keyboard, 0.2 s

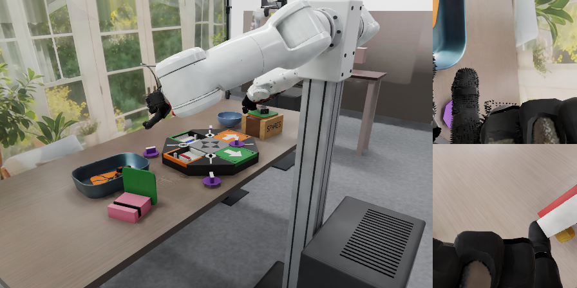R 204 508 1666, 40 90 17, 53 -7 -85, 47, tips -19 -122 199, -4 -172 195, 0 -131 118, 8 -123 102, 20 -127 101. L -232 353 1025, -60 74 -31, -35 10 93, 25, tips -29 142 190, -13 165 183, -19 132 96, -3 134 89, 8 132 78. Camera 550, 0 38 92, 100 0 0

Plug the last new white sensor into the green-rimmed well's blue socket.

R> a8 r26 s14 i3 q4 x47 L> d15 f1 w20 q3 l4
